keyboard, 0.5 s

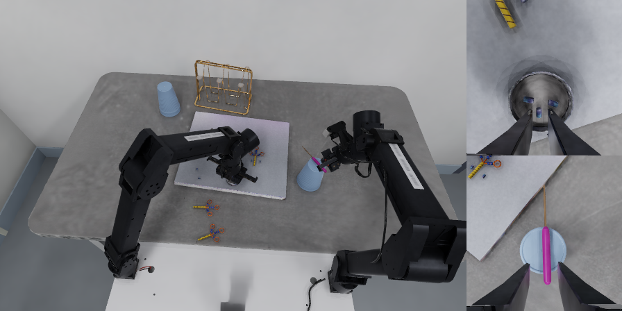R 294 687 461, -23 88 41, 87 0 49, 23. L 10 818 463, 4 100 8, 87 1 -50, 12. Camera 853, 1 82 57, 100 -2 0

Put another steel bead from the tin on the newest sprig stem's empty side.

L> a1 x12
